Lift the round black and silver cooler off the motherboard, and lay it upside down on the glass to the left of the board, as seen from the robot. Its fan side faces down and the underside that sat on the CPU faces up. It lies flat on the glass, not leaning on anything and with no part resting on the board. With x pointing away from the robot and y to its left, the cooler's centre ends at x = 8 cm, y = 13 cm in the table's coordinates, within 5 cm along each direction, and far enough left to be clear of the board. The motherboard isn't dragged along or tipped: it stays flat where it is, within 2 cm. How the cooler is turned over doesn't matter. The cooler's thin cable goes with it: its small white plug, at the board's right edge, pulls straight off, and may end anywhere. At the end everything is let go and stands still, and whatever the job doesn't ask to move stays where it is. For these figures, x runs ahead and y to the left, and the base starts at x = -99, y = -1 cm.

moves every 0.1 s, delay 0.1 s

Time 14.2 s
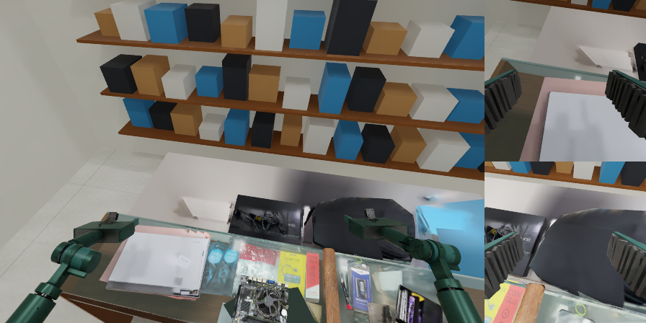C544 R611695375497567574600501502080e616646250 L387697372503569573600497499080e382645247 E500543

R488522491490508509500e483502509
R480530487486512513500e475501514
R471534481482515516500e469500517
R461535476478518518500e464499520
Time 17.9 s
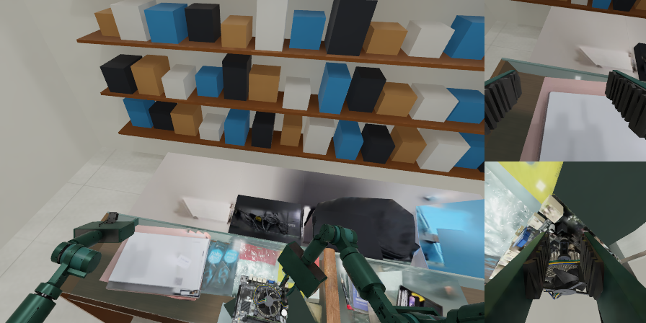C544 R538729321468592478556500417028e579638273 L387697372503569573600497499080e382645247 E500543

R499504499
R499504499
R499504499
R499504499e507501503
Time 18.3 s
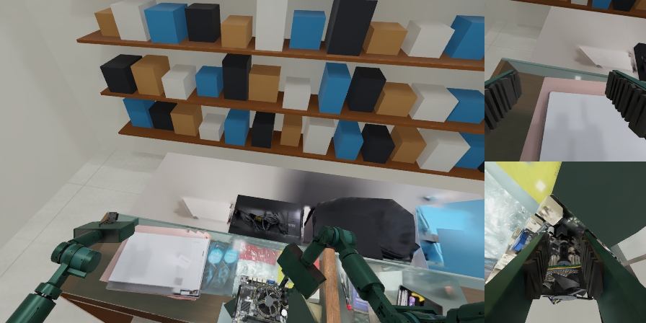C544 R538731321468592478555499417028e579638274 L387697372503569573600497499080e382645247 E500543

R498502499e507501502
R497500499
R496500498
R497500498
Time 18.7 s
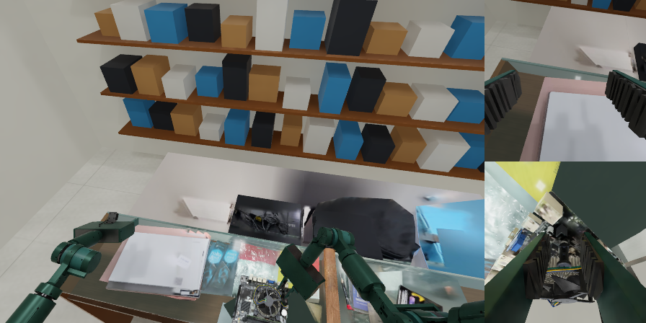C544 R537732321469592479556500417028e581638274 L387697372503569573600497499080e382645247 E500543

R497500497
R498500498
Re506501502
Re506501502
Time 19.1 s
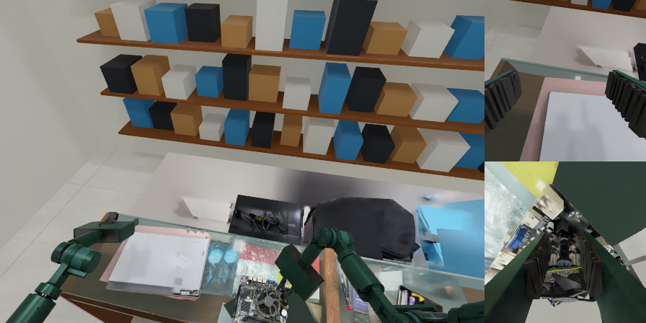C544 R535731320468592478556500417027e580638274 L387697372503569573600497499080e382645247 E500543

hold
hold
hold
R500500500500500500472
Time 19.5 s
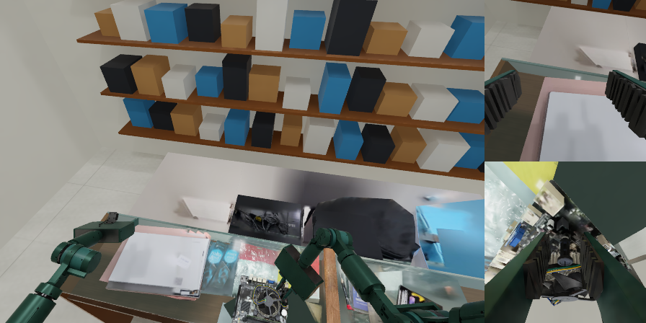C544 R536731320468592479556500417028e581638274 L387697372503569573600497499080e382645247 E500543

R500500500500500500472
R500500500500500500482
R500500500500500500489
R500500500500500500489
